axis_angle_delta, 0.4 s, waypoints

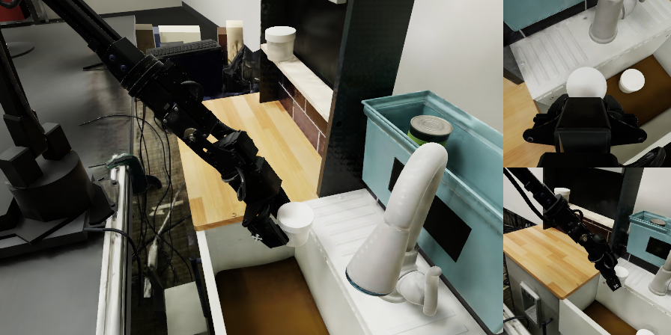R 298 -174 39, 49 -27 -82, -50 -87 -1, 37. Camera 198 -449 360, 19 77 -61, 96 -26 -4

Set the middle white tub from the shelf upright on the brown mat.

position: -0.1 -3.1 -9.4; rotation: 0.09 0.03 -1.00 8.3; gripper: 0.0
